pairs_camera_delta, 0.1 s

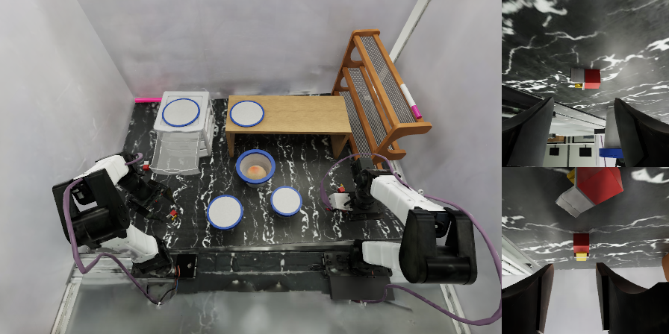R 416 149 831, 29 49 82, 2 -86 51, 45. L -297 148 847, 24 59 77, 49 -76 43, 62. Camera 846, -2 -51 -86

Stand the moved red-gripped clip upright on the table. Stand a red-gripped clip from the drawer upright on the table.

R: position x=-3 y=-8 z=+1 rotation rx=+0.5 ry=-0.7 rz=+0.5 grip=+1 | L: position x=+0 y=+0 z=+0
